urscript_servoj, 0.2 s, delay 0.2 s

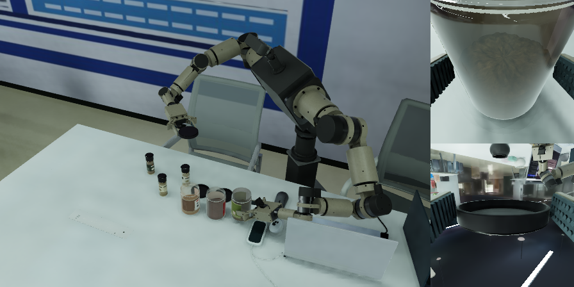R joints 19 97 126 21 49 70 60, 511 53 287, -6 99 -15, -100 -6 1, 75. L joints 40 41 91 96 75 71 59, 369 361 71, 40 -81 -42, -90 -44 0, 76. Camera 927 1531 1276, -29 -77 -56, -94 35 0
servoj([0.3301, 1.6918, 2.1928, 0.3639, 0.8483, 1.2200, 1.0475]) # right
rq_move(3) # right
servoj([0.7027, 0.7129, 1.5851, 1.6694, 1.3060, 1.2478, 1.0260]) # left
rq_move(0) # left

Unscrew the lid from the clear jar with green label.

rq_move(137) # right
servoj([0.6936, 0.7557, 1.6188, 1.6184, 1.3263, 1.2336, 1.0753]) # left
rq_move(23) # left
